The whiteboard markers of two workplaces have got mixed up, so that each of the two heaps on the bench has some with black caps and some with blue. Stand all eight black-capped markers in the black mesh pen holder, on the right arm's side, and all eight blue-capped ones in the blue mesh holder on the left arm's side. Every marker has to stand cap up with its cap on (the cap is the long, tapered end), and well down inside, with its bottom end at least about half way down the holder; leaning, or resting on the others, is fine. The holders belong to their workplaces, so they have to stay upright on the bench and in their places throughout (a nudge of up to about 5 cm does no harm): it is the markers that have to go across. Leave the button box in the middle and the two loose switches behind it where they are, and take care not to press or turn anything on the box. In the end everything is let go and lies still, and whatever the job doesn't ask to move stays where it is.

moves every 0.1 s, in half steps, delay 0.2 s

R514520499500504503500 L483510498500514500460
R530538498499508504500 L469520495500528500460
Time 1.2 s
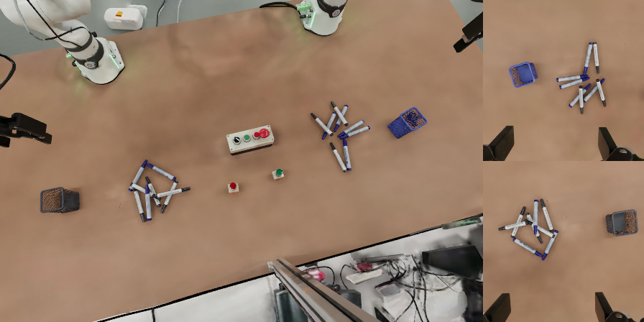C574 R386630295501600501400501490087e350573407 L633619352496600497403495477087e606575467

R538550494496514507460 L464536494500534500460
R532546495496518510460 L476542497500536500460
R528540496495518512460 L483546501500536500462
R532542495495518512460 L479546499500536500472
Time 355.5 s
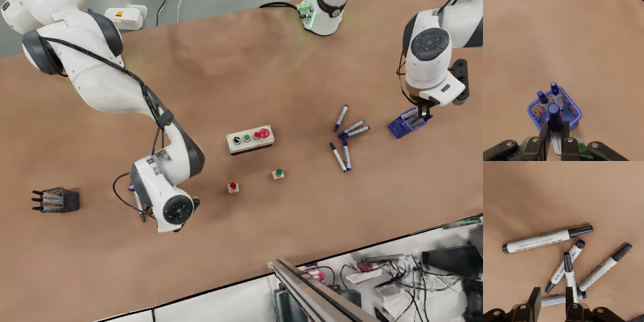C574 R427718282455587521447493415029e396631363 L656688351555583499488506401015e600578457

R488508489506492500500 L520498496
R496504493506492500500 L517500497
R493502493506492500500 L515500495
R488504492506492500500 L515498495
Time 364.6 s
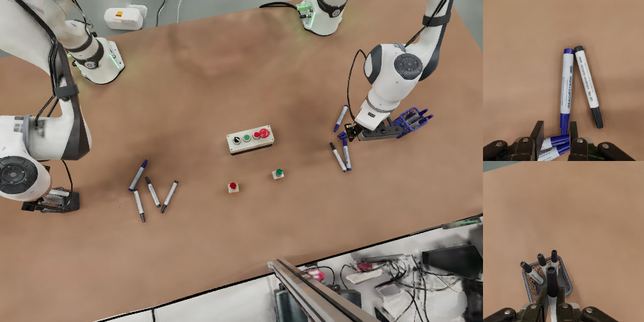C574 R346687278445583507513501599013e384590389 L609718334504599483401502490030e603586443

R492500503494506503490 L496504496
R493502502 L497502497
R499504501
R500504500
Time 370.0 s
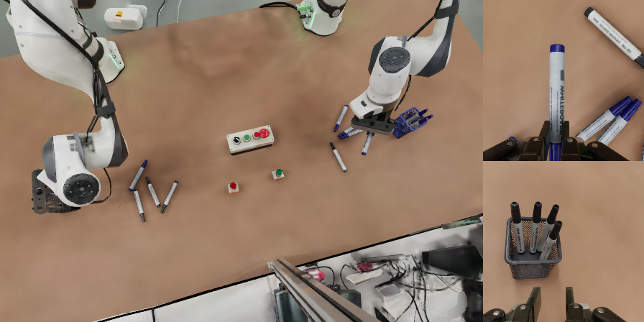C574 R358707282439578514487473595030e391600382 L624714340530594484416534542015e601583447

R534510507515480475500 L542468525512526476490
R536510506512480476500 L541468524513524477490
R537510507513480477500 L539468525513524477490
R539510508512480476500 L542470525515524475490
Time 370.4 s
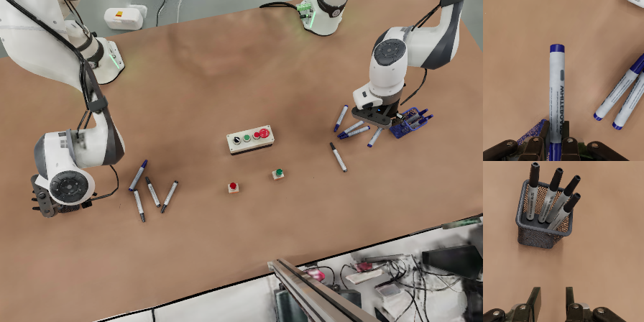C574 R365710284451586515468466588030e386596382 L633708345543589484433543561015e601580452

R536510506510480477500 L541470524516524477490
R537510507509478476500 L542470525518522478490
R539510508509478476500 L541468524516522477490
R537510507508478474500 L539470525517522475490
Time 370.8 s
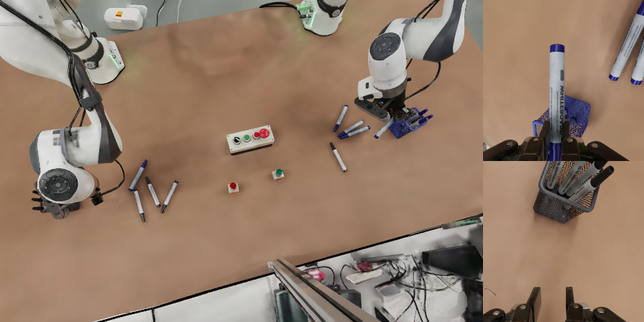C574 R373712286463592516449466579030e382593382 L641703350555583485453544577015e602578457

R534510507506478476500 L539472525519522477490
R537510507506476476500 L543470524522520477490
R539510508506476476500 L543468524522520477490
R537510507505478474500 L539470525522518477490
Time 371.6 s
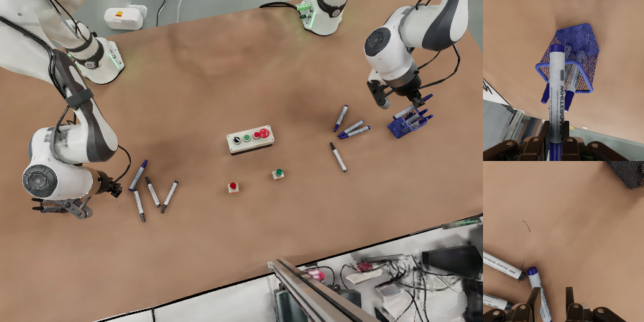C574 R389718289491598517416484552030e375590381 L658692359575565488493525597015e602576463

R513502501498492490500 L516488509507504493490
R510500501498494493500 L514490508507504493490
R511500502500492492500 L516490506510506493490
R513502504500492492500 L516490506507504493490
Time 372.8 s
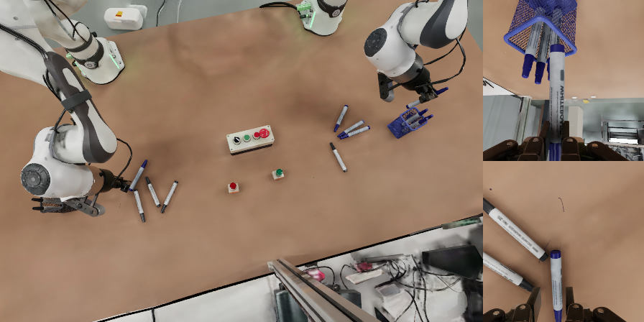C574 R396721291505598517407499536030e373590379 L667687364583554489508507599015e603575465

R501496499 L501496501
L501496501
hold
hold
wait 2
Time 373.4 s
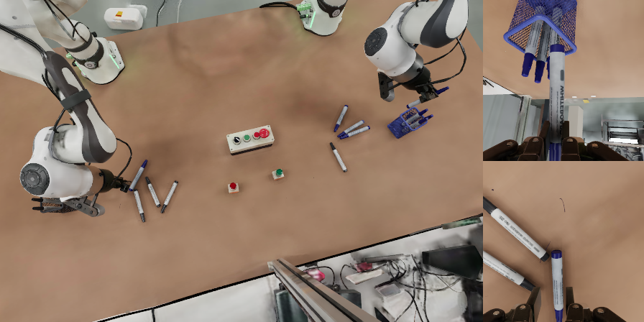C574 R396721291506598517407499536030e373590379 L667687364583554489508507599015e603575465

R501514501 L504502498498498485490
R502530504 L507506498498498470490
R502534504 L504514496497500462490
R503526503 L503514494496500463490
R504516501 L511504494496498463490
R501518501 L508506494496498463490
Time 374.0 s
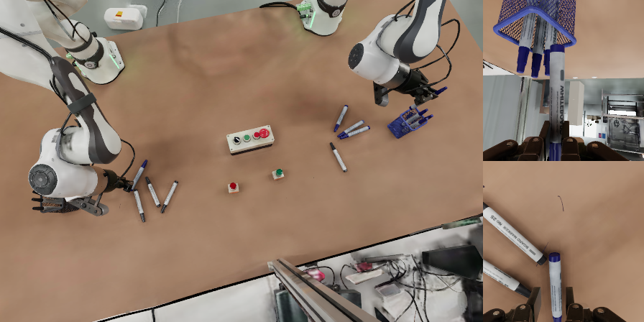C574 R396725292505598517407498536030e374591378 L668688364593536489509507599015e600578457

R503528503 L503532494498500479490
R503532503 L500556497
R503530503 L503560497
R501524501 L504552496
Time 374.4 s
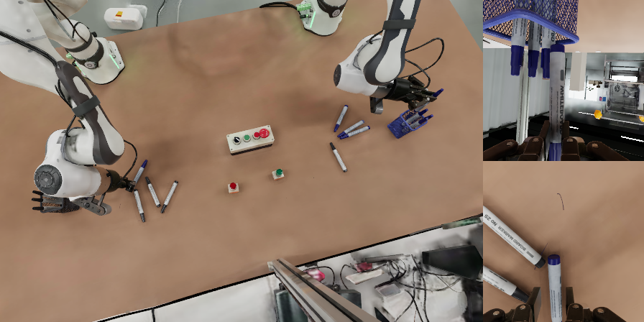C574 R397729293505598517407498536030e375593377 L670692364598516489510507599015e596585445

R501516501 L498548496
R503514500 L500538497
R503510500 L500518497
R501512501 L500518497
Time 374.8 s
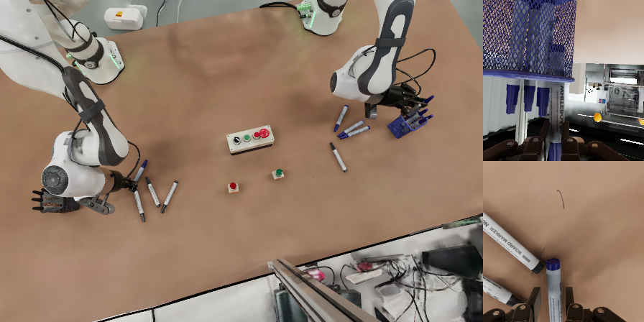C574 R397734293505598517407499536030e376594375 L670702364598517489510507599015e595590438

R501512501 L501520499
R501514501 L501524499
R501514499 L501520499
R501510499 L500518497
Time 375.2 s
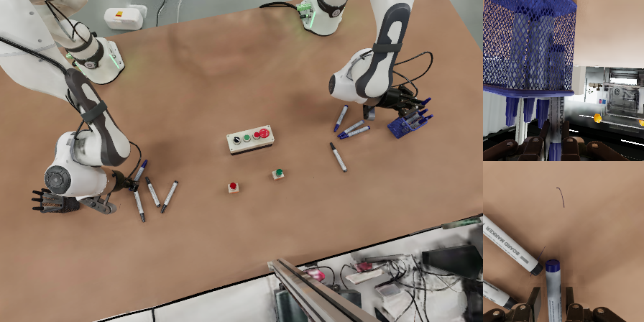C574 R397736294505598517407499536030e376595375 L670705364598517489510507599015e595591436

R501510499 L500518497
R503508500499500499470 L500516497500500500514
R503508500499500499470 L500514497500500500510
R500506500499500499473 L499508499500500500510
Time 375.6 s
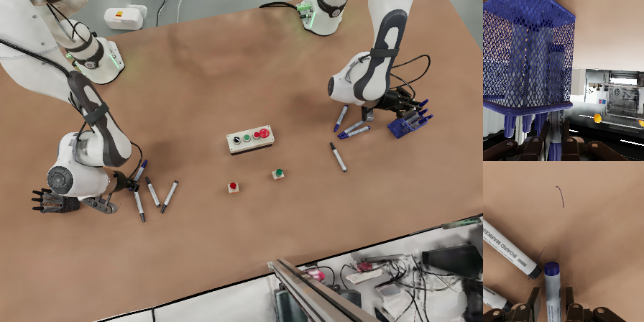C574 R397737294505598517407499536028e377596374 L670708364598517489510507599015e594593434

R500504500500500500483 L500506500
R500504500500500500485
R500504500500500500485
R500504500500500500485
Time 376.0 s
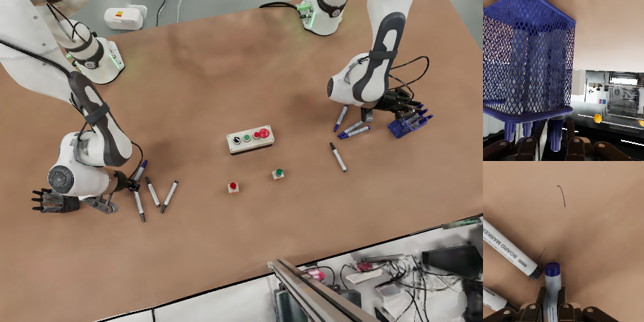C574 R398738294505598517407499536014e377596374 L670709364598517489510507599025e594594433

hold
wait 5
R501464501 L468476503
R503424503500502500490 L434452507
R530410520499514499490 L411428507500498500515
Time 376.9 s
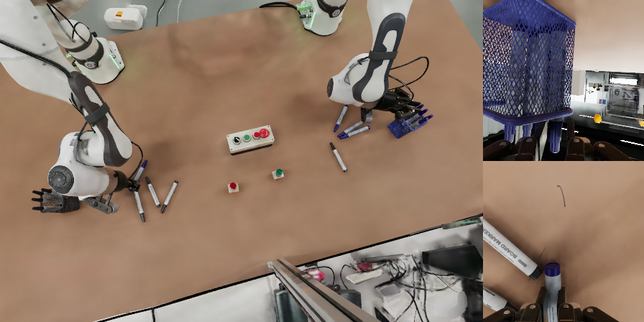C574 R398738294505598516407499536014e377595375 L669709364598517489510507599025e594593434

R552428538499522499490 L418426509501498501515
R560470545499520501490 L434450507501498501513
R552480535497518503490 L437468507
R541476527497518500490 L437478507
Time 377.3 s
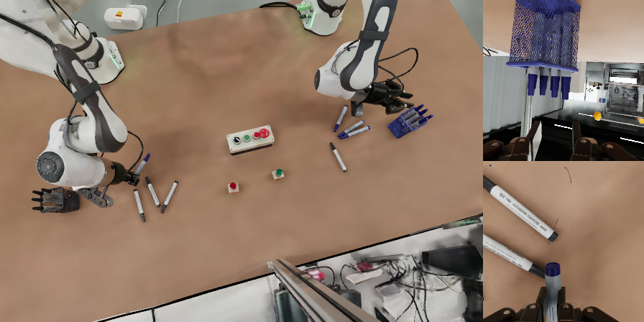C574 R406723298508598515411501546014e374588383 L653696364598517489510508599038e590587442

R545476531499518499490 L436482504503498514500
R554478536499518499490 L441482502507498525500
R549484532499516499490 L452482502508498527500
R549484532499516499490 L454488506508500524500
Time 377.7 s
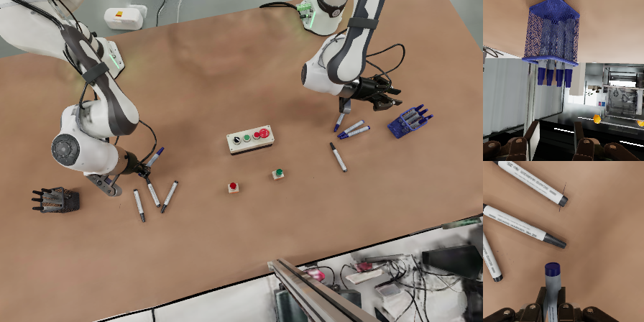C574 R416719305510599513418501558014e374585389 L640692364597522489509507599040e588584447

R551484534499518499490 L448500506508500527500
R552484532499516499490 L451494503505500527500
R552486535499516499490 L453490503507500528500
R549486532500520497490 L449498502510500528500
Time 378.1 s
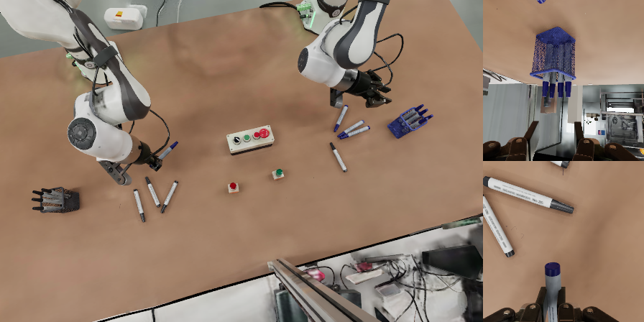C574 R428716312512599511426502567014e374583394 L629690364591540491508504600040e590579455

R548484531500518497490 L452498502507500525500
R551486534499516499490 L450494500507500525500
R554488533499518499490 L448498503507502528500
R551488531499516499490 L451496503507500525500
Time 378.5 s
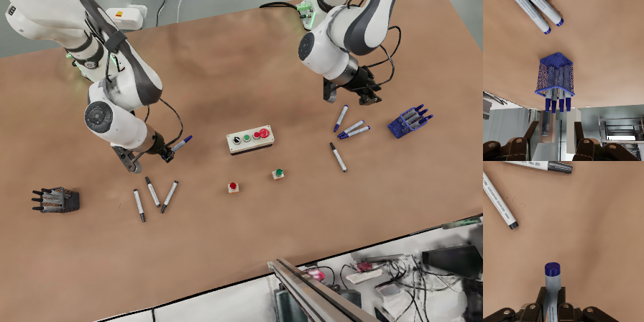C574 R438714318515598509435503576014e375582398 L619688364582557493508500600040e592577461

R549488532500516497490 L451496503507500525500
R551486531501518499490 L446500502507502528500
R551486531500516497490 L450496500505502527500
R554488533500516497490 L451494503505502527500
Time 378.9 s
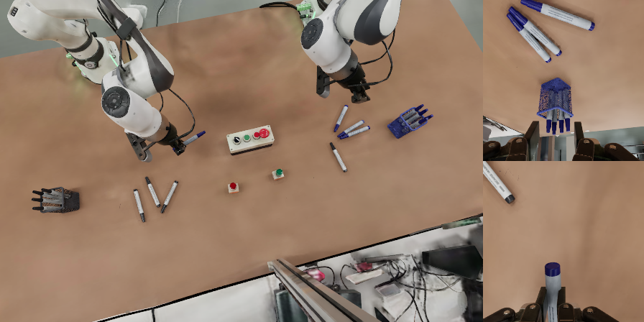C574 R449712325517598507446504584014e376582401 L608688364570571496509497600040e593575465

R551490531500518497490 L443500502507502528500
R551490531500516497490 L449500499505502527500
R553490531500516497490 L450498500505502527500
R553492531501518499490e509502503 L445500501505502530500
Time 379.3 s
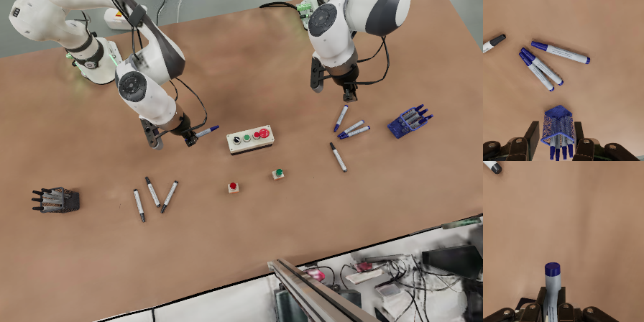C574 R461710332520598505456504590014e378582403 L597687364555583498511495599040e594574468

R552490529501516499490e507502501 L449498502505502527500
R551490528500516497490 L449498502504502525500
R553492528500518497490 L445500501504502528500
R553492531500516497490 L448498501505502527500
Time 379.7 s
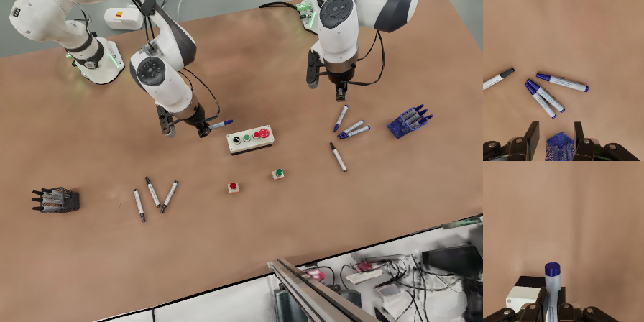C574 R472708339522598503468504595014e380582405 L587687364539592501513494599040e594574469

R555492532500516497490 L450498500505502527500
R552490526500520497490 L443498499504504528500
R551490528501516499490 L449500499502504527500
R553492531501516499490 L449500499502502527500
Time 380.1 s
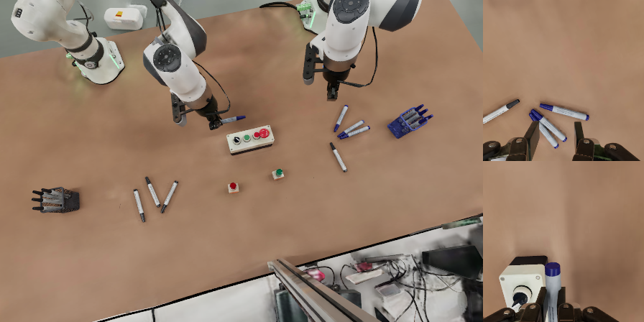C574 R483707345524597501480504598014e384584407 L576687365521598504515493599040e594574469

R553492528500518497490 L446500499502502530500
R551490528500516497490 L448500498502502527500
R552492529500516497490 L450502498502502527500
R553492525500518497490 L445502498504504528500
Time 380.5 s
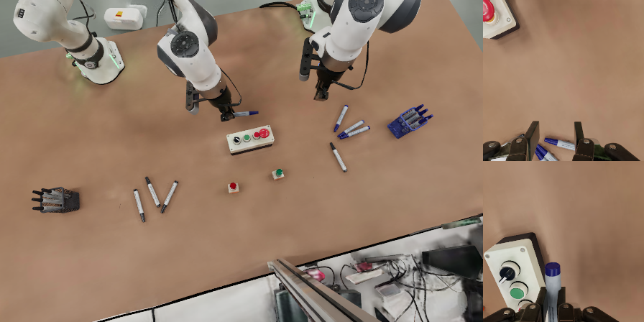C574 R494706353526596499493503600014e388586410 L564687365501600506518494598040e594574469

R550492525500516497490 L449500496502502527500
R553494531501516496490 L449500496501502525500
R550492525501516496490 L448500498500502527500
R550492525501514499490 L452502499501502525500
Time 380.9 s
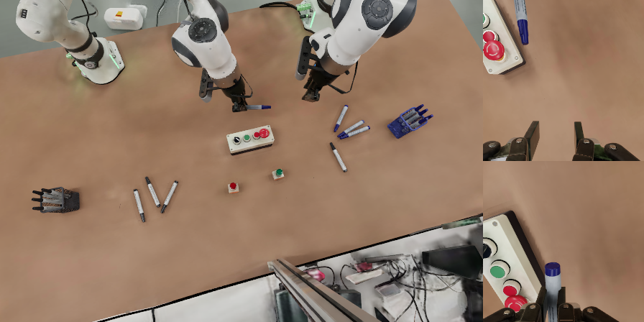C574 R505705359528596497505502600014e393588413 L554687365483598508521495598040e594574467

R529494516500510500490 L474502498501502514500
R521494506500508500490 L477500498500500511500
R519494506501508499490 L474498498499500513500
R526496513500508497490e519514529 L474502498499502516500
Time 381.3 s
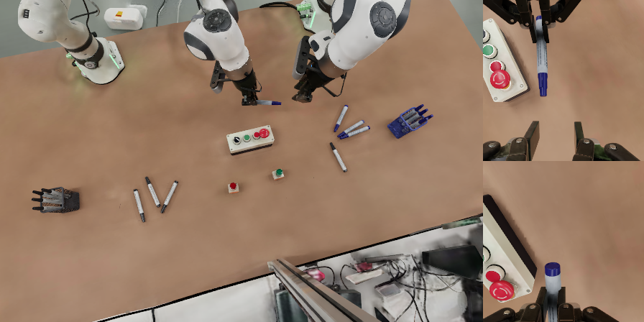C574 R514704364530595495514501599014e397592416 L546688365470595510523497597040e594575466

R522498512500506497490e520514535 L481504496499500510500
R517494511501504499490 L483500498500500508500
R513494504 L483498498499500507500
R510494498500504500490 L487500499499500507500
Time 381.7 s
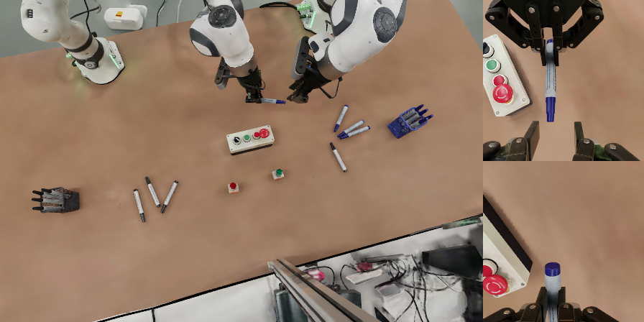C574 R518704367531595494519500598014e400594420 L542688365462592510523499597040e593575465

R513496504500506500490e512512525 L489502498499500507500
R513498509e514514532 L489500498499500507500
R512496508 L491500497
R503496500 L494498497
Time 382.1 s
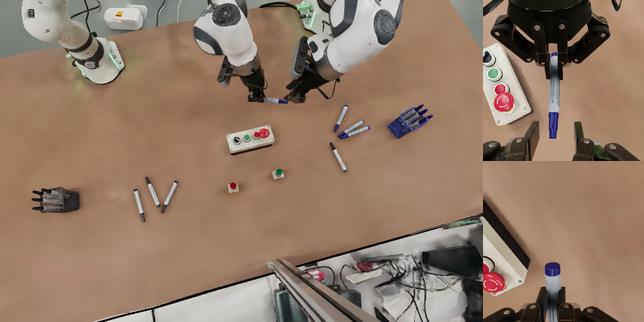C574 R520704368531595493522500598014e402595422 L539688365458590510523500597040e593575464

R497494492 L497498497
R500494500
R500494503
hold
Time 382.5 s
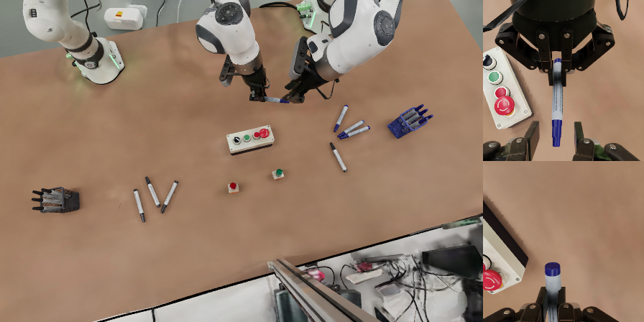C574 R521704368531595493522500598014e403597424 L538688365457590510524500597040e593575464

hold
hold
hold
hold
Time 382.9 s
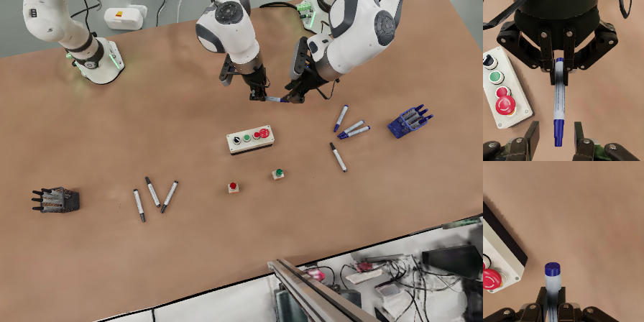C574 R521703368531595493522500598014e403596424 L538688364457590510523500597040e593576464

L490514502500498500500
L480528504500496500500
L476540505
L482534502
L487526502
L490520502
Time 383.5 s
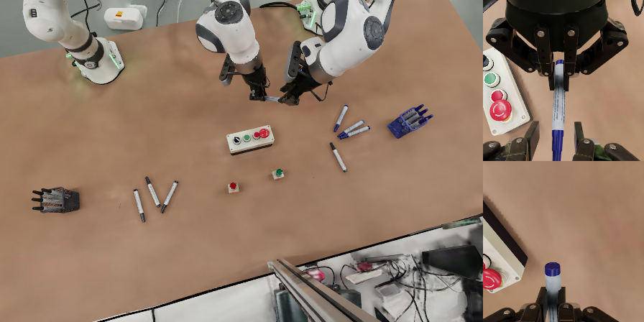C574 R521703368531595493522500598014e403596424 L535694365457590509522500598040e592576462

L492516503
L494512500
L494510500
L492512500
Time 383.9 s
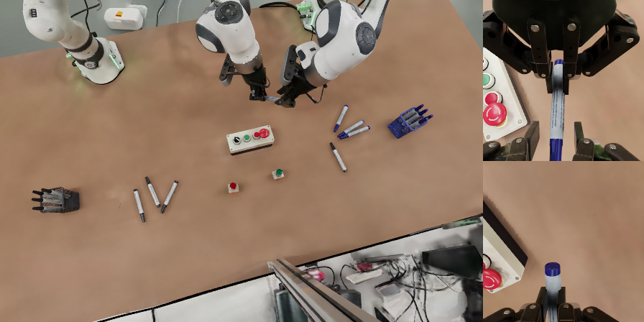C574 R521703368531595493522500598014e403596424 L533698366457590509522500598040e590577460

L492514500
L494510500
L497506500500500500460
L497504500500500500460
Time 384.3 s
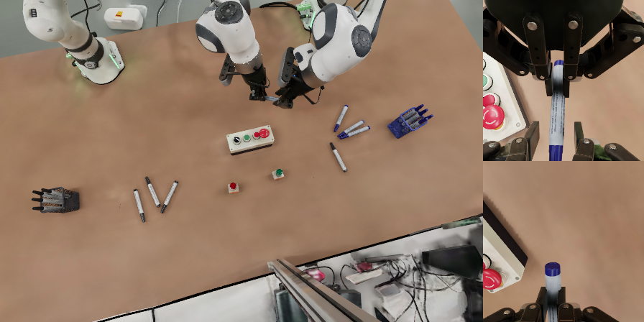C574 R521703368531595493522500598014e403596424 L532700366457590509522500598040e590578459

L497502500500500500462
L499502499500500500472
L500500500500500500481
L500500500500500500485
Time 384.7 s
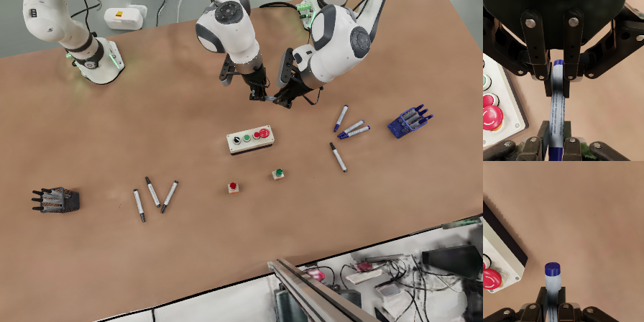C574 R521703368531595493522500598014e403596424 L531701366457590509522500598017e590578458

L500500500500500500485
R500500500501502499515 L500500500500500500485
R500498500501502499515
R484474496499496499515 L524500495
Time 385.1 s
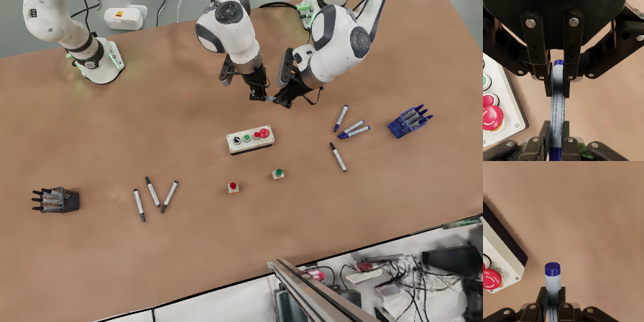C574 R521703368531595493522500597014e402596424 L531701366457590509522500598015e590578458

R469450493497492500508e468470517 L551500490498500496490
R464448494497494503500e467470521 L553500492
R457478487494484503500 L551496498501500487490
R451508468489472506500 L555494497501500479490
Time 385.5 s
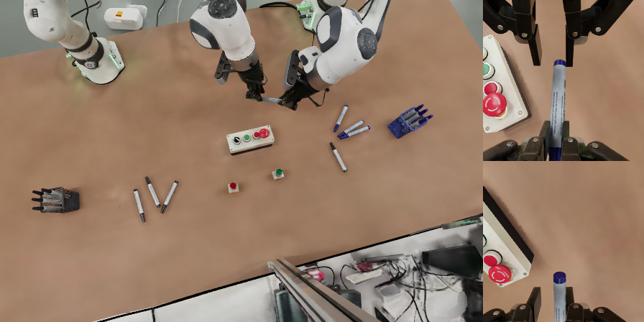C574 R517697367531595493519501598030e399593424 L537701364458590508521501598015e591578458

R453510465492480503500 L548494495501500482490
R461500472494480503500 L547490497501500484490
R457504473490470505500 L556494495501500482490
R458512472493480504500 L548494495499500483490
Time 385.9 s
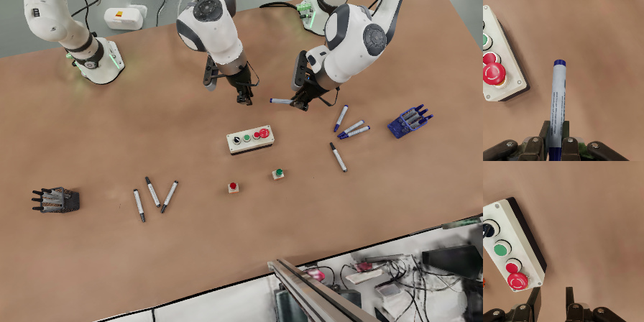C574 R508696362529595493504507600030e394589424 L547700363468594508521499598015e592577460

R458504469493480502500 L547492497499500486490
R457506473490470505500 L555494497499500480490
R459510470493478504500 L551494495499500483490
R459508468493480504500 L548490495501500484490
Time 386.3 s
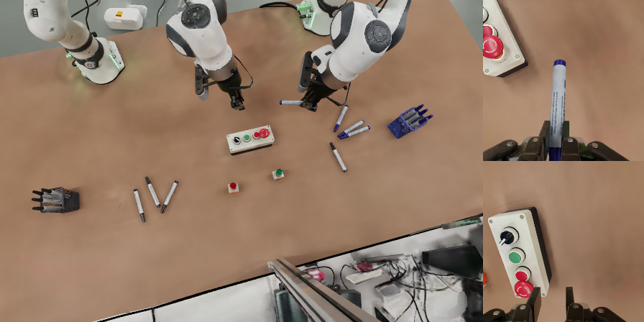C574 R500697356527596492484513598030e390586421 L558700361480598508521497598015e593577461

R459506470490472505500 L555492494499498480490
R459510473493480504500 L551494495499498483490
R458506469494478503500 L547492497498500485490
R456508470492470506500 L558494496499500480490
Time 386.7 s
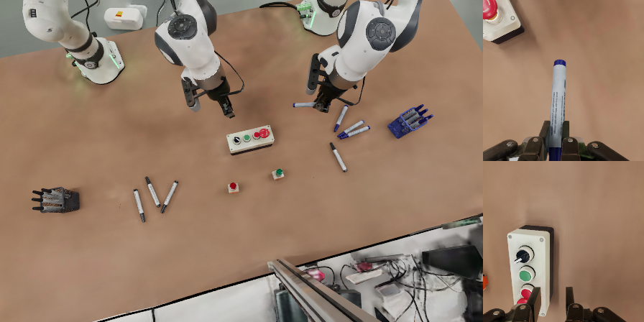C574 R490699349525596491467517593030e387584418 L569699360492599507520495598015e594576461

R459510473494480503500 L551494495499500483490
R459508470494480503500 L548490495501500484490
R456510470492470506500 L556490492499500480490
R461510472493480504500 L551492495499498483490
